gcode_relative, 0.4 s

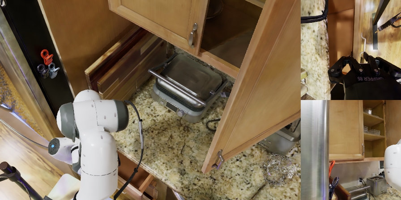R 261 261 -58, 29 -26 -92, -94 12 -33, 43. Camera -134 -256 1480, 47 25 -85, 48 -88 0

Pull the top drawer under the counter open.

G91 G1 X0.0 Y0.2 Z0.0 A0.1 B-0.3 C-0.4 S43.5
